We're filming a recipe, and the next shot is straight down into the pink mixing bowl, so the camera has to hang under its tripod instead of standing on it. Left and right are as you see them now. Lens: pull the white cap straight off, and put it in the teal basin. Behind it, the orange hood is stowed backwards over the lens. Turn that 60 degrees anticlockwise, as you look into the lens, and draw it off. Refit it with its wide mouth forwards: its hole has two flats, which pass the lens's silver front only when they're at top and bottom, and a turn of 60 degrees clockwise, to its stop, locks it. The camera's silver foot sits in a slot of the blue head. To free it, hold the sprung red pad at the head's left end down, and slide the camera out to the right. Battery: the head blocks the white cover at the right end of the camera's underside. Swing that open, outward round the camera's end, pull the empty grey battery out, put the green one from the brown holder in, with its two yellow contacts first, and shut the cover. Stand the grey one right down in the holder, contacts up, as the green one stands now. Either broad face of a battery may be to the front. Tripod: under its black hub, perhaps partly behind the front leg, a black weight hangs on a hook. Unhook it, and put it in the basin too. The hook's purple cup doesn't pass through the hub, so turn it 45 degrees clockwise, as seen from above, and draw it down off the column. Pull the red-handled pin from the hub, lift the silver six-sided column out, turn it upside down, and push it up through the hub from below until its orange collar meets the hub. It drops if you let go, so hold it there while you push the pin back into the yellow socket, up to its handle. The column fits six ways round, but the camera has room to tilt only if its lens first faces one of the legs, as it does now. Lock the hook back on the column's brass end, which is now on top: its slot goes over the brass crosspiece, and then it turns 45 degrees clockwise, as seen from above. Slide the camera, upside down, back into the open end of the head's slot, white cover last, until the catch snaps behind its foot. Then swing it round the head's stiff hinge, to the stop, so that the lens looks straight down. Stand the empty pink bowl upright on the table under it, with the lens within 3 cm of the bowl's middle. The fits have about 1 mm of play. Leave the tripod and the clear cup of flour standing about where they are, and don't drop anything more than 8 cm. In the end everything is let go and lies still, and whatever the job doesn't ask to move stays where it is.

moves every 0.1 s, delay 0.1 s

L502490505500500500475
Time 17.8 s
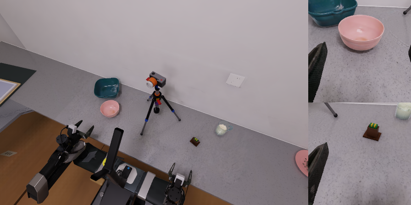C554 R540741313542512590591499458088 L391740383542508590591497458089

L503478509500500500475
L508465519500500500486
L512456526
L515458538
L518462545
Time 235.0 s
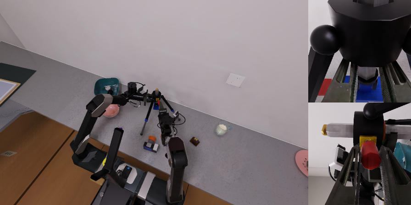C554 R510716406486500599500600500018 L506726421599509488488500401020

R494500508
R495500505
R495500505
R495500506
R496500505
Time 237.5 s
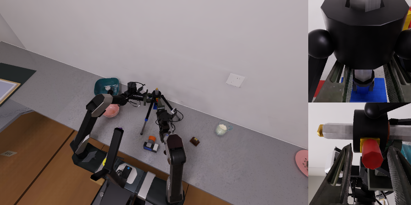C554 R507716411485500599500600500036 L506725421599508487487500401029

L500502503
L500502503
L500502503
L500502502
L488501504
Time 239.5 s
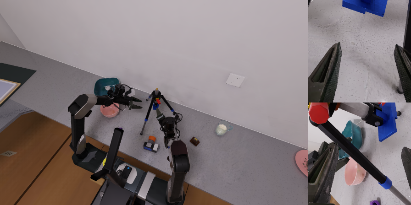C554 R509731398473526593550586490066 L477740419590544505514481403057

R506519495495491484500 L478534489491496515500
R506521494495490485500 L485526494473484509500
R505521492495490485500 L491521497455471504500
R506522491496489485500 L493518498451468502500
R506523490496488486500 L493518498451468501500
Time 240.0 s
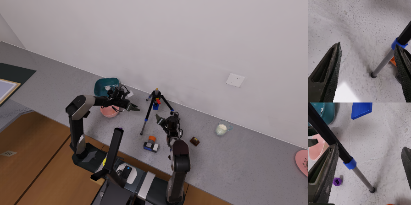C554 R511741394466542584575566497066 L471745415583555506541445427057

R507524489496488487500 L493518499451468501500
R506523488496487488500 L494518500451468501500
R506522486496486489500 L493518500451468501500
R506521485496485489500 L493518500451468501500
R506520484497485490500 L493518500451467502500
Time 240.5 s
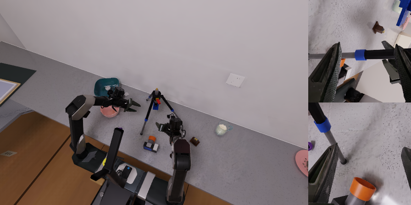C554 R512752387457556571587547516066 L472745415583556505553418522057

R505519483498484492500 L493518500451468502500
R505519481498483493500 L493518500451468501500
R505520479498483494500 L493519500450467501500
R504517479500483495500 L484526494469479509500
R504516478501483496500 L474534489487492516500
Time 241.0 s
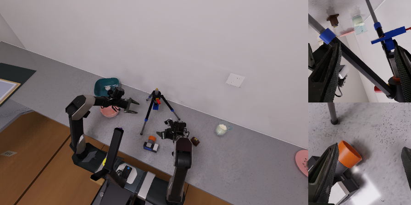C554 R512761376444564552582533547066 L471746415581558505515471594057

R503513479501484498500 L467536483490495519500
R503511480501486500500 L465536480490495520500
R503508485501490500500 L470531482491497517500
R503506485502491501500 L468528482492497517500
R501505483504488502500 L464529480492497519500
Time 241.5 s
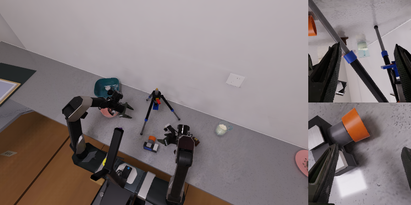C554 R512765368434564541569528567066 L460754409567574505515480597057

R502505484503490502500 L466527480491498517500
R502504485503491503500 L466525479492498517500
R501503485505490504500 L462525478492498519500
R501504486505491504500 L463523477492498517500
R501504486506492505500 L463523478492498517500
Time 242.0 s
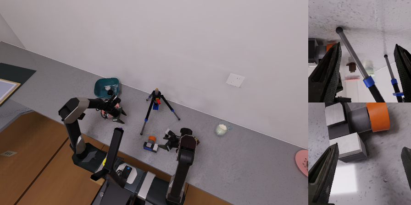C554 R512766361424557532551521583066 L446760401548588502516489598057

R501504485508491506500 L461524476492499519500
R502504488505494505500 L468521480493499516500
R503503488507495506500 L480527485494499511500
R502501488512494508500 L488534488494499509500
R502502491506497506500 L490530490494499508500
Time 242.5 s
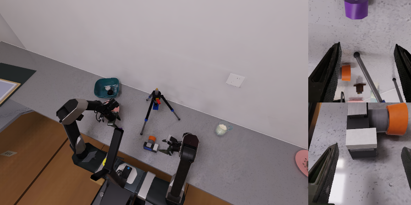C554 R511766354415544529536508593066 L437766395533594499516495599057

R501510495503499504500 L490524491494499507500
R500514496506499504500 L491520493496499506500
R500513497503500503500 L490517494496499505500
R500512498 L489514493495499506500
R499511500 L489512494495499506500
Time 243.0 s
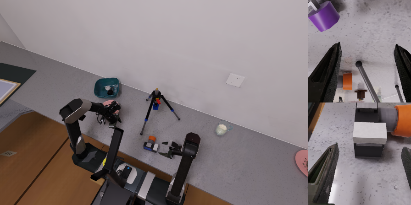C554 R511771352412536530532501595066 L437772394531595499517496598057

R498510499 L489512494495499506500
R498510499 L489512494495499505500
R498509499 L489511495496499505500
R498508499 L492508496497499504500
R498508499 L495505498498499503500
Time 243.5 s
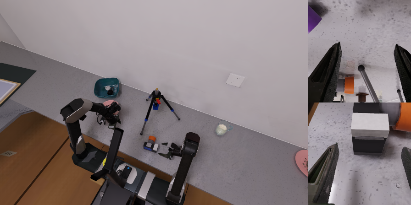C554 R511774352412536530533501595066 L436773393529596496517499599057

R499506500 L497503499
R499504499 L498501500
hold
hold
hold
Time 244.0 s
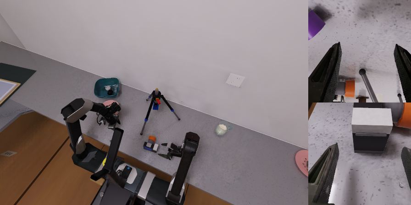C554 R510776352412536530533501595066 L435774393527596495516500599057

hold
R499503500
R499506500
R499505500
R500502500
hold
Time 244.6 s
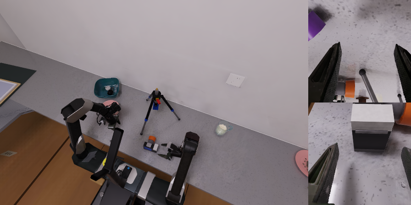C554 R510778352412536530533502594066 L435774393527596495516500599057

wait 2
L498499489500495500509
L496497479499491500509
L495496470499491500505
L496496472500491499500
L497498476500493499500
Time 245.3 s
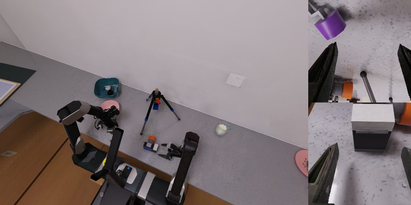C554 R510778352412536530533502594066 L432774385525597497501503600065

L498499481500495500500
L498500484500496500500
L499500486500497499500
L499500489500498499500
L500500491500498500500
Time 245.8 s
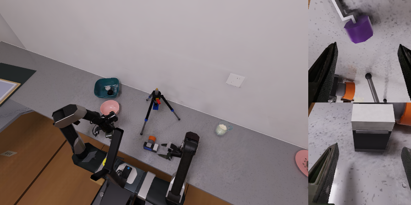C554 R510778352412536530533502594066 L430774377525597499490503599065

L500500492
L500500492500498499500
L499500492
L500499493500499499500
L501499495
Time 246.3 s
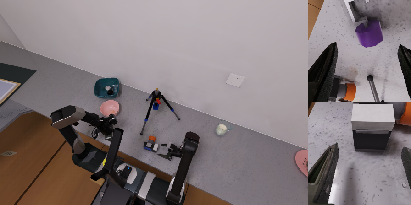C554 R510778352412536530533502594066 L430775374525597500486504599065

L501499498
hold
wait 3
R494503502502500504500 L504507499501501499505
R488506505504500509500 L506514498501501499505
R490507501502500506500 L503512497
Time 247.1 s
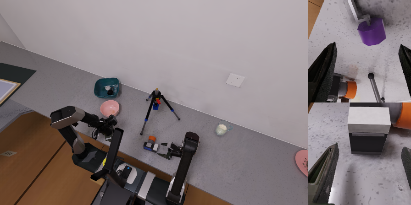C554 R509778354410531532533500594066 L431775374527596501486502599068

R490507499501500504500 L501512498500501501500
R490505501502500504500 L503512499
R489504501502499504500 L503513498500501500500
R492504499500499503500 L502509498
R493503499 L501508499
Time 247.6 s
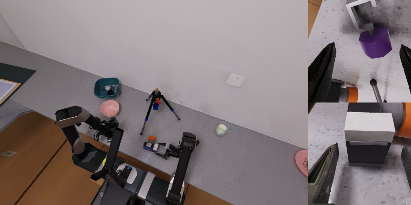C554 R505780355408523533534500594066 L432780373528596502487502599069

R493503501 L501508499
R492503501 L501509499
R494502500 L501507499
R495502500 L501506499
R496501500 L501505499
